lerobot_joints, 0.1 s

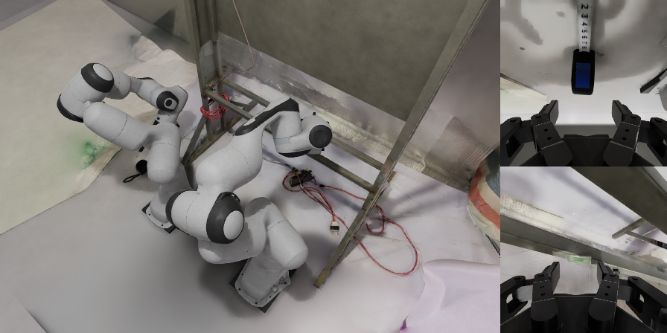R joints -17 -51 35 -159 81 141 61, 427 -84 376, 62 45 -64, -59 81 0, 45. L joints -49 -41 101 -154 63 82 -51, 49 492 93, -82 0 -57, 0 -100 1, 64. Camera -428 -495 1383, 45 36 -82, 63 -78 0
{"right_j1.pos": -17.0, "right_j2.pos": -50.6, "right_j3.pos": 34.8, "right_j4.pos": -159.4, "right_j5.pos": 80.6, "right_j6.pos": 141.2, "right_j7.pos": 60.8, "right_grip.pos": 53, "left_j1.pos": -48.5, "left_j2.pos": -40.9, "left_j3.pos": 100.6, "left_j4.pos": -153.5, "left_j5.pos": 63.1, "left_j6.pos": 82.2, "left_j7.pos": -50.9, "left_grip.pos": 75}

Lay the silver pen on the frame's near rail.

{"right_j1.pos": -17.2, "right_j2.pos": -53.7, "right_j3.pos": 33.2, "right_j4.pos": -158.6, "right_j5.pos": 75.0, "right_j6.pos": 137.6, "right_j7.pos": 65.0, "right_grip.pos": 53, "left_j1.pos": -48.5, "left_j2.pos": -40.9, "left_j3.pos": 100.6, "left_j4.pos": -153.5, "left_j5.pos": 63.1, "left_j6.pos": 82.2, "left_j7.pos": -50.9, "left_grip.pos": 75}
